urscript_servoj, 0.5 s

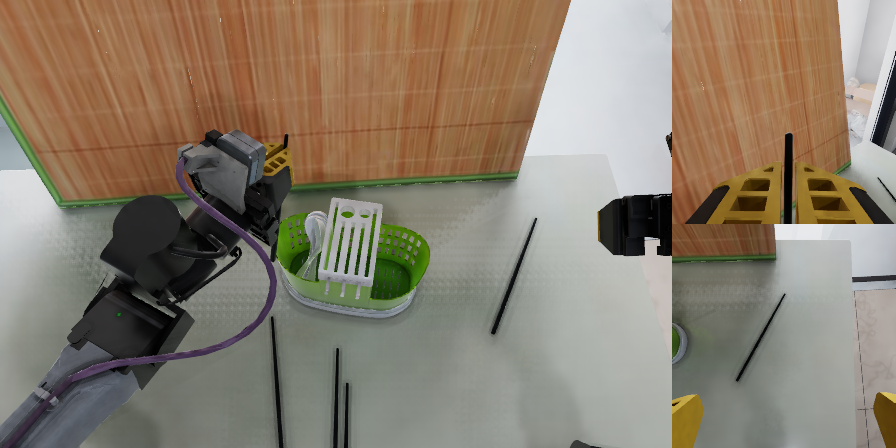R joints -13 77 99 -83 -5 -11, 275 -358 315, 49 -2 -87, -1 -100 1, 93. L joints -31 73 57 15 7 0, 360 70 363, 79 -61 0, -61 -79 0, 3. Camera 32 22 849, 44 -2 -90, -5 -100 -1
servoj([-0.2256, 1.3403, 1.7238, -1.4515, -0.0903, -0.1897]) # right
rq_move(0) # right
servoj([-0.5437, 1.2720, 0.9999, 0.2667, 0.1198, 0.0026]) # left
rq_move(246) # left

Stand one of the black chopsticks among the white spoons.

servoj([-0.6049, 1.2249, 0.9171, 0.4846, 0.0643, -0.0698]) # left
rq_move(255) # left
